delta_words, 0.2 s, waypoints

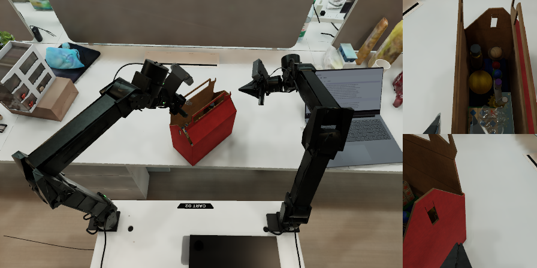R 163 667 610, -90 40 17, 18 -1 98, 0. L -58 593 498, 45 70 55, 70 10 -71, 25. Camera 869, 1 85 53, 100 -2 0

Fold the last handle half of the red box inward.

L right 6 down 36 away 11 cw 1 tipright 1 close 3
